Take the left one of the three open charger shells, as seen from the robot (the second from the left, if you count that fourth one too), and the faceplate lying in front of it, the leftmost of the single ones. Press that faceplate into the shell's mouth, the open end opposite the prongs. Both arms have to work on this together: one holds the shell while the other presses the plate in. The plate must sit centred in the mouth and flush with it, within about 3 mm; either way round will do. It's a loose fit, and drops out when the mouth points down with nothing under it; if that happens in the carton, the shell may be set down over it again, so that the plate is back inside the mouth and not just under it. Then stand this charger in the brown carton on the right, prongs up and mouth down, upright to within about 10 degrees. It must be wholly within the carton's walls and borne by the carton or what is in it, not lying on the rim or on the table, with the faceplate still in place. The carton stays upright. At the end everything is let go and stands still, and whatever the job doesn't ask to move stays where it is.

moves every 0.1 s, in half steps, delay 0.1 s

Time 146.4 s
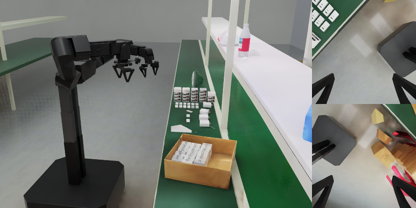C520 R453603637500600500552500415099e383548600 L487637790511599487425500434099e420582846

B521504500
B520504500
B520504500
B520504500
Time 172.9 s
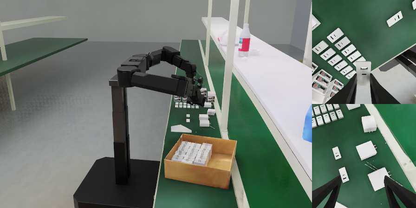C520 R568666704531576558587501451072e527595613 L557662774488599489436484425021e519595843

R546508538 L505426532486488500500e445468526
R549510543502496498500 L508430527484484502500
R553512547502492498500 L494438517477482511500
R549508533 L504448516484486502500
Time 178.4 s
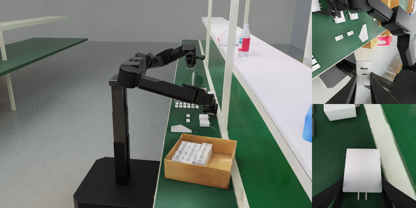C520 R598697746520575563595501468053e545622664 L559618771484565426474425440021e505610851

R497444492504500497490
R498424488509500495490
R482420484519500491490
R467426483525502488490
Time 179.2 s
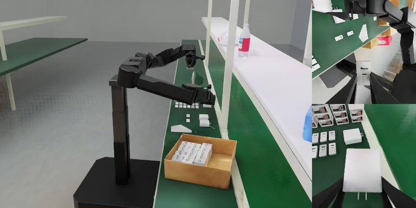C520 R592675745528558576594498466053e543619646 L559618771484565426474425440021e506611851

R457468480521500495490 Le504510497
R452452489529500490490 L497496496
R454458491523498493490 L498496498
R453462485521500495490 L499500490
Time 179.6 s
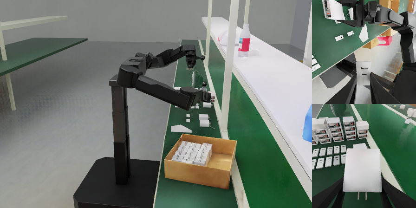C520 R584666742532542585594499465053e539622635 L559619771484565426475425439021e506612850

R454450489527502492490 L499502480
R456460488523498493490 L499502478
R456462486523500493490e470536460 L499504466
R455452484527502492490e466542459 L501506453
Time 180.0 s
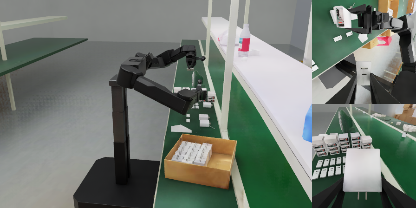C520 R577657741535526590593499464053e534626627 L559619768485565425475424440021e508613849

R456460486523500495490 L498508458
R460460486521500493490 L496508460
R461454485525502490490 L499510464e530524482
R460460486523502493490 L496510462e533528479
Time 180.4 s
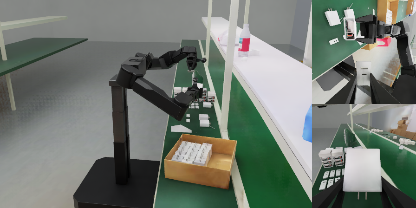C520 R570648739537507593593500463053e530632622 L560621760485565425476424439021e513615847

R474484490512500498490 L494502475
R481486493508500497490 L497506480
R488484490509502495490 L499508478
R484486490510500497490 L494510473
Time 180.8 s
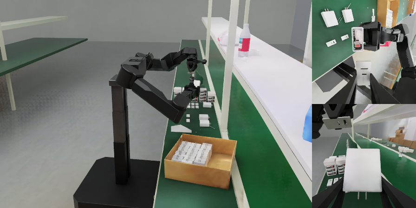C520 R566643738537497593593500463053e527635619 L559623755484565425475424440021e517618844

R488492490506500499490 L493510477
R490492489504502499490 L495510482
R495494491 L496510484e512522488
R495500495 L496512484e512524488
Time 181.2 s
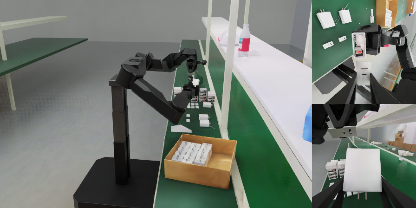C520 R564641737537493593593501463053e526636618 L559624751485565426474425439021e520620842

R499502494 L491506481
R499502494 L494504487
R499502494 L497502492
R499502494 L499500496
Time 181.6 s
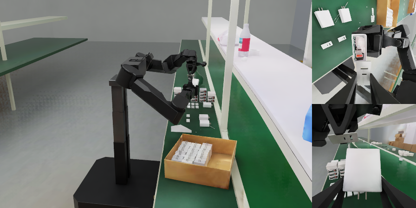C520 R564641737537492593593501463053e526636618 L558626749484565426474424440021e522622840

R499500494
R501498496
hold
hold
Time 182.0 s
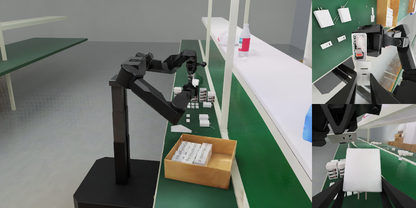C520 R564641736538492592593501462053e525636618 L558626748484565426474425440021e522623840

hold
hold
hold
hold
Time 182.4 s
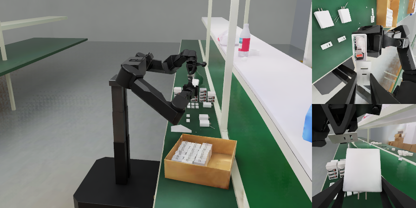C520 R564641736538492592593501462053e525636618 L558626748484565426474424440021e522623840

L507500495500504500490
L515502490
L528502484
L540504484
L540500486
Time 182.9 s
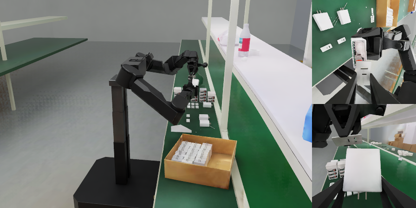C520 R564641736538492592593501462053e525636618 L560627746483565426472425440021e525624838

L534500487
L523504493
L513506492
L507506495
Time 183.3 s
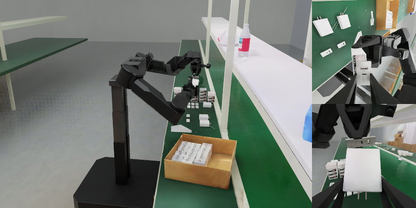C520 R564641736538492592593501462053e525636618 L565628743483565426473424441021e529625834

L505508495
L504508497
L502510498
L502510498
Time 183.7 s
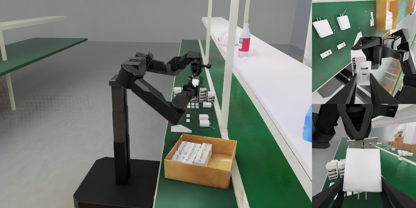C520 R564641736538492592593501462053e525636618 L565628742483565425473424441021e529625834

L502508498
L500508502e497488505
L499508506e493488507
L496506511
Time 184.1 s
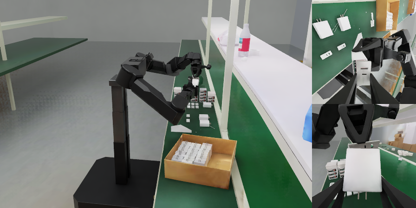C520 R564641736538493592593501462053e525636618 L565629741484565425472424441021e529625834

L496504515
L496504515
L496504515
L496504511507506507490
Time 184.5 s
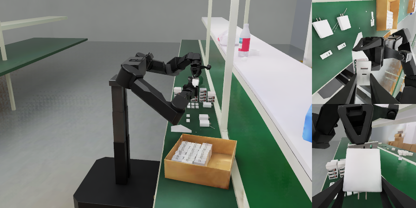C520 R564641736538493592593501462053e525636617 L565630742483565425472424441021e529625834

L497504507513512508490
R504496499 L502504502517512508490
R506500499 L506504499520512509490
R504500499 L506502499515506506490e517452493
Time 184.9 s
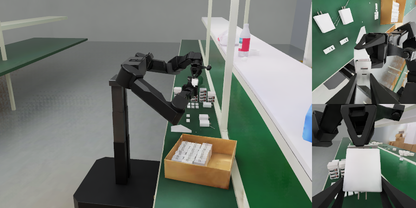C520 R563641736537492593593501463053e525636617 L564630742475570433470429437021e531622833

R504498499 L506502499508500503490e504456501
L501504504505500503514
L499502504500500502512
L499502506500498502508
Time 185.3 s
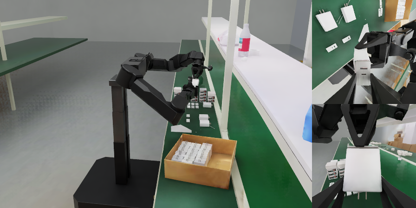C520 R564641736538492592592501462053e525636617 L565630741473573437469432434027e534616831

R499498504 L499500506
R499498504 L497500507
R498498502 L499500506
R498496502 L503492510514498500500
